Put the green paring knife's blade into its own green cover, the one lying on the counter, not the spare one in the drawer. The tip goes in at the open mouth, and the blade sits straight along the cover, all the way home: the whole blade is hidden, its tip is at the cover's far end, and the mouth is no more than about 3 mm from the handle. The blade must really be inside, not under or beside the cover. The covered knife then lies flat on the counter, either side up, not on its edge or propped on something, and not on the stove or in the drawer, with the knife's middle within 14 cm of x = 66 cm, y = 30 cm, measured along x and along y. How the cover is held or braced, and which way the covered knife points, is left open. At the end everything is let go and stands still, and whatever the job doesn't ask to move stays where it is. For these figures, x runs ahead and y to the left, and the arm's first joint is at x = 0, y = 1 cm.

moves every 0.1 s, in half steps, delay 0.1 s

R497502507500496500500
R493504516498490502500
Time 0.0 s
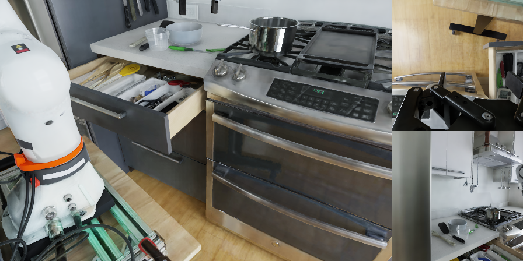C536 R501537417497596472417513554092e418458354

R485508536498478502500
R479510554497466505500
R467516583495448505500
R462518607493434508500
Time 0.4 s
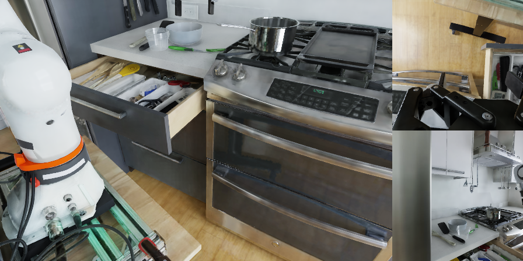C536 R496539423499596471410512542092e419458356

R458520626491422506500
R460520636489416506500
R464522641487414505500
R464522643486412503500
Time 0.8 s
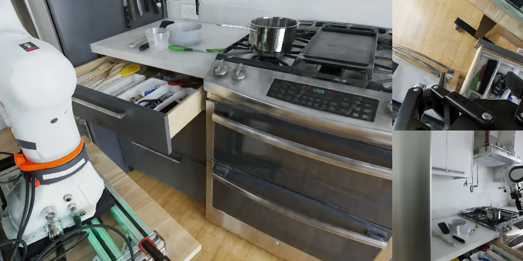C536 R487543441507595468400509503092e423459363

R466522645484412503500
R465522647484412501500
R465520649486412501500
R464520651485412499500
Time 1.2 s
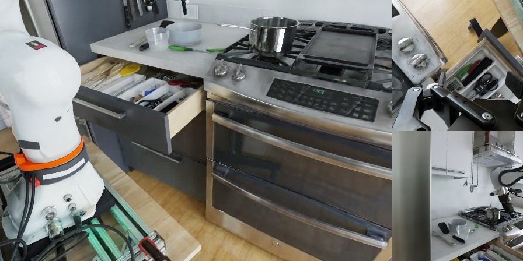C536 R479547461521592467409506459092e427461374

R464520651485414497500
R462520652487414497500
R460522654487414495500
R460522652489416494500
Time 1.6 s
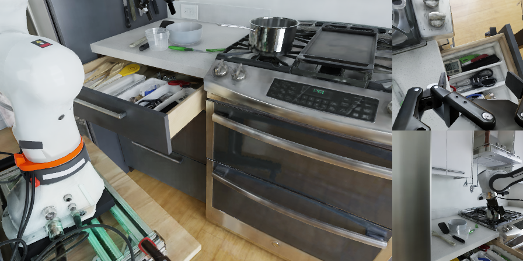C536 R471551481536590474435503424092e429464385

R467518636489426494500
R471514621490434494500
R482508594495450495500
R492504574497464497500
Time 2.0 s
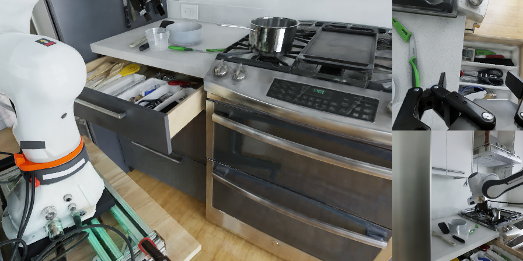C536 R465555496545587482462501407092e430468393

R501498549498478498500
R505494534500486498500
R508492525500492498500
R506492519
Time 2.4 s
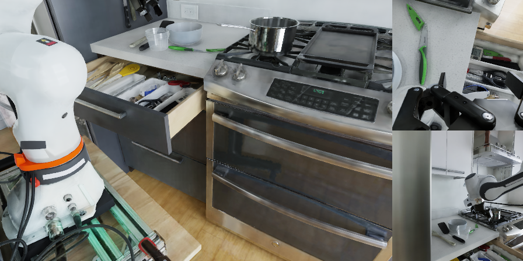C536 R464556502548587486473499404092e430470396

R504492518
R503494516
R503494514
R502498510
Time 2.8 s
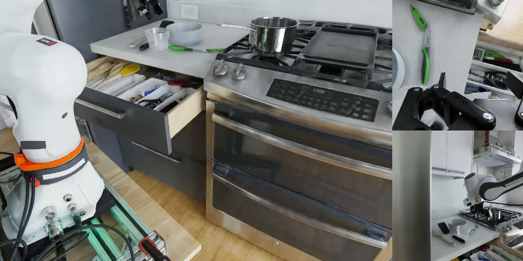C536 R464555503548587487474500403092e430470397

R501500504
hold
hold
hold
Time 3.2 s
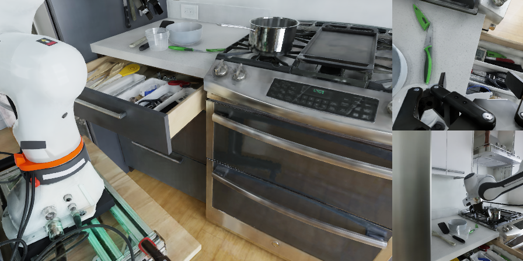C536 R464555504548587487475500403092e431471398

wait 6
R509510504
R519522510500498502500
R539548526500496502492
R559572542503494503492
R574592557503492503488
R580604564503492505494
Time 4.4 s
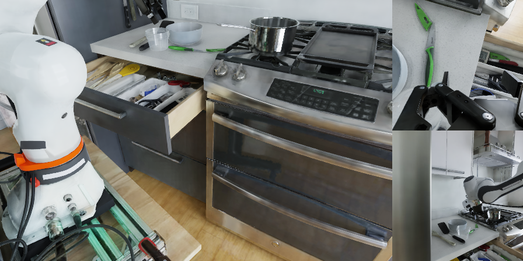C536 R468560506549586488477499403083e432473400

R581604568503490505489
R577602571503490505494
R568586565503492505492
R558574559503492505500
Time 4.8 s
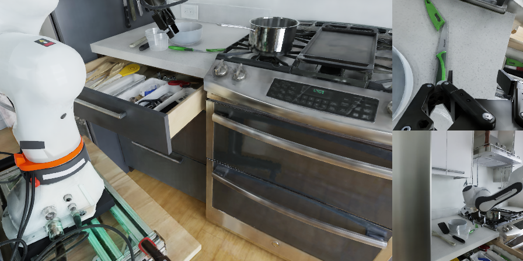C536 R481577514548587489481499402071e439480409

R543552548503494505500
R531538538505496503500
R521520528
R513510522
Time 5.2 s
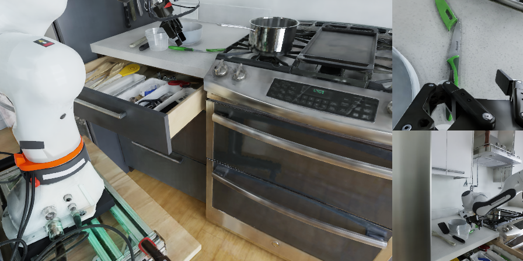C536 R485583518547588490482498402068e442486413

R508504517
R507504513
R507506513
R506506511
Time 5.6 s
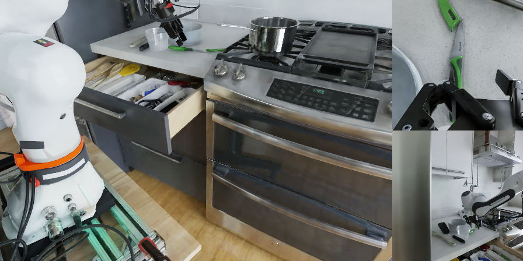C536 R486583520547588491483499402068e442487414

R506506509
R505504505
R503502503
hold
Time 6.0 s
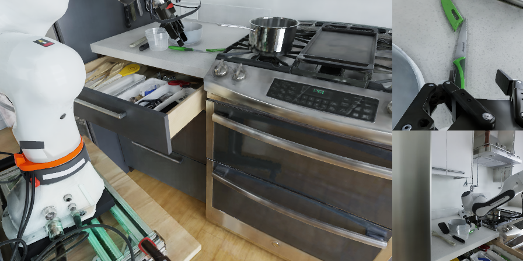C536 R487584521546588492483500401068e443487414

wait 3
R500512498
R500522500
R502532500
R504536499
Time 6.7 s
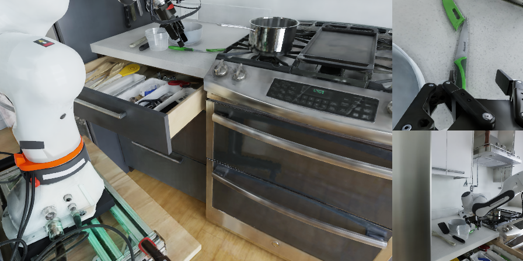C536 R487586521546588492484500401068e443488415

R504532499
R504526499
R502514500
R502506498
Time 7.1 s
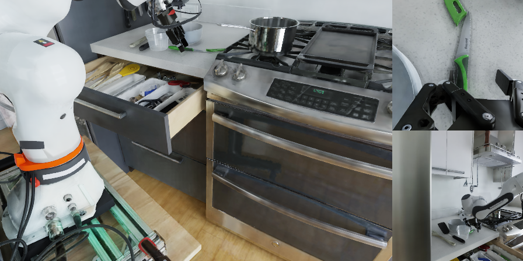C536 R487591521545589492484499401068e444489416

hold
hold
hold
R500500500500502498460
R500502500500500500460
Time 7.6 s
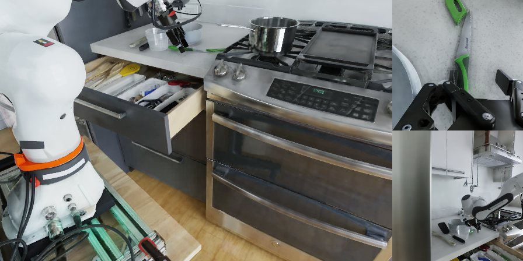C536 R488591521546589492485499401067e444490416

R500502500500500500460
R500502500500500500460
R500502500500500500460
R500502498500500500463
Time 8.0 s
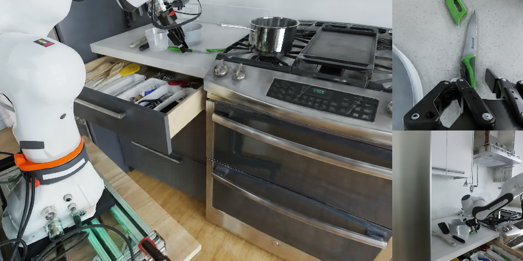C536 R487591521546589492485499401032e444490416

R500502498500500500473
R500502498500500500482
R500502498500500500483
R500502498500500500483
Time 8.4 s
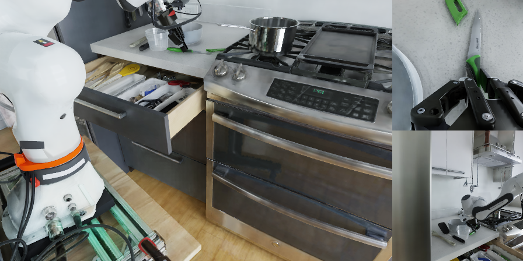C536 R488591521546589492485499401018e444489416

R499486496
R501468494
R495456487500490502490
R489444478500478502490
R483450469498464502490
R478462456498456502490
R474474446498450502490
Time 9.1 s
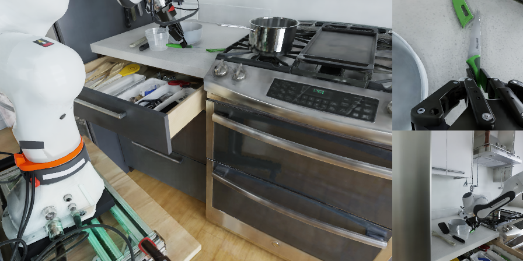C536 R487586522546589498495500400018e443486413

R473482442497448503490
R472484439497448503490
R472484439496446501490
R475494444498452500490
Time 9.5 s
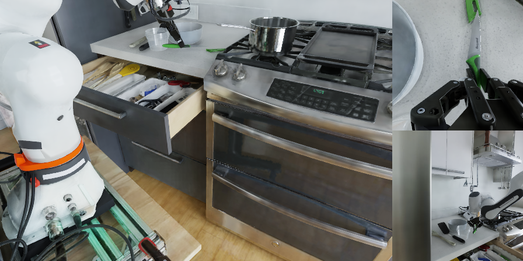C536 R484585519543590511523501403018e443478405

R480506447498458500490
R488516456498472500490
R495522466498484500490
R497516476498492498490
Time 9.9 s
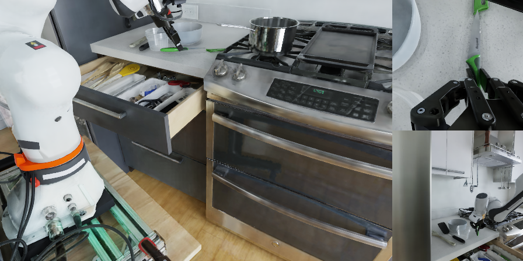C536 R482588514541590517538501407018e443475400

R498510482
R497502488
R498500490
R498498492
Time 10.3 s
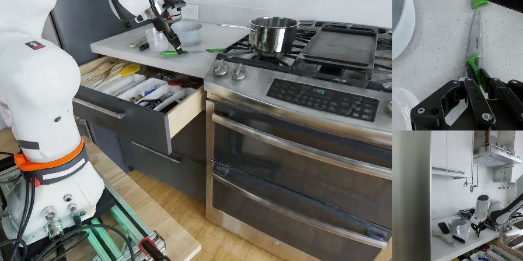C536 R482590513541590517539499408018e443475400

R498496492
R498496492
R498496492
R498496492
R500496492
R499494494
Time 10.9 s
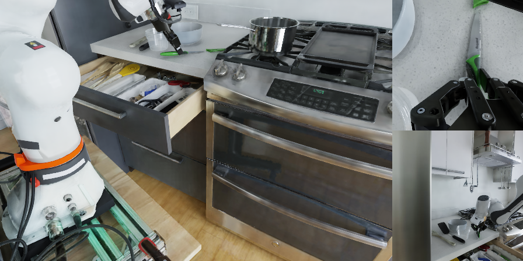C536 R482590513541590517540499408017e443475400

R499492494
R497492497
R497494497
hold
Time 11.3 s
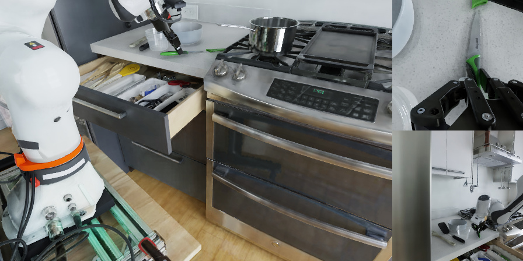C536 R482590513541590517540500408017e443474400

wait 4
R505502503
R507504505
R510504506
R510504506500502502490
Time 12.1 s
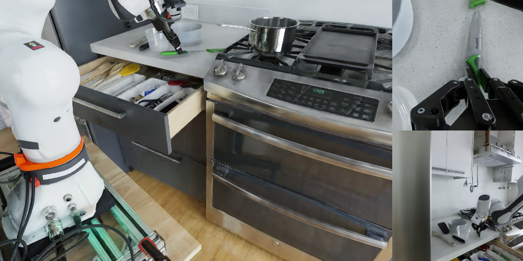C536 R482589512541590517540500408017e443474399

R510504508
R508504510
R506504511
R507504513
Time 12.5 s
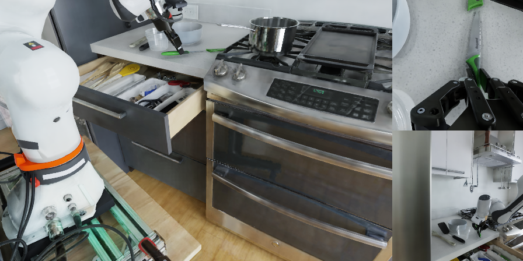C536 R484589511541590517539500408017e443474399

R507504513
R507504515
R507504515
R508504517
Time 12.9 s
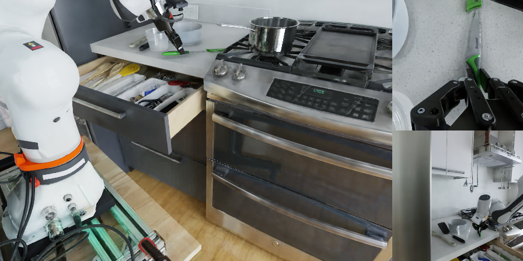C536 R484589511541590517538500408017e443474399

R510504518
R510504518
R513504520
R513504520
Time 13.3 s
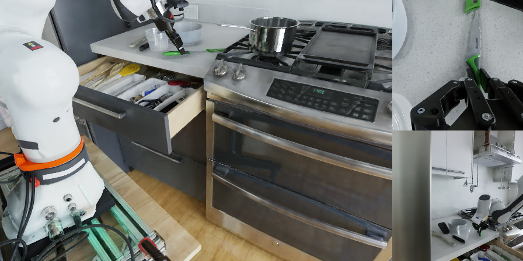C536 R485589511541590517538500408017e443474399

R513506522
R513506524
R515508523
R516510525
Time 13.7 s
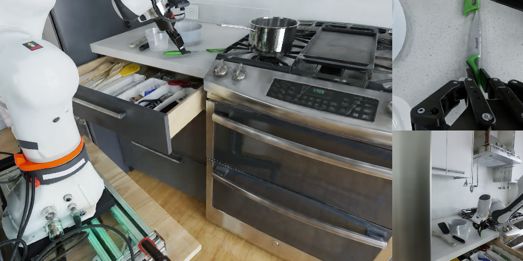C536 R486589511541589517537500407017e444474399

R518512525
R518512527
R520510526
R523508528
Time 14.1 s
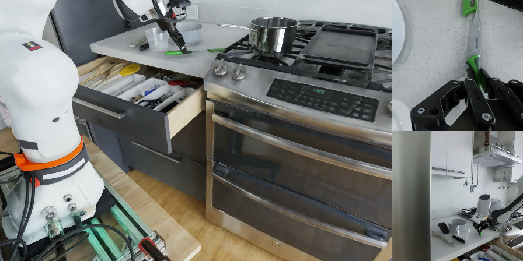C536 R487589511541589517537500407017e444474399

R523508528
R523508528
R523508528
R524510527
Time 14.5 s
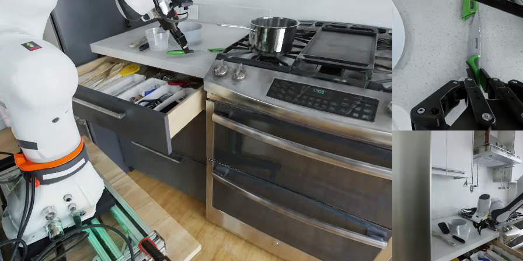C536 R490588512542589517537500407017e445475399

R528512526
R531514528
R535516529
R540516532
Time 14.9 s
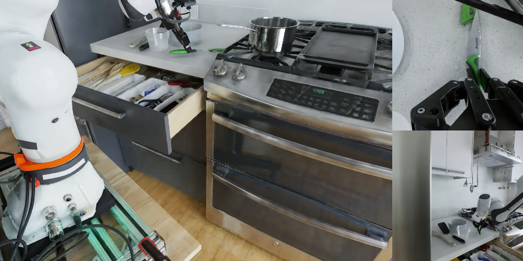C536 R493588513542589517537500407017e446476400

R536514531
R531512530
R523512528
R514510526
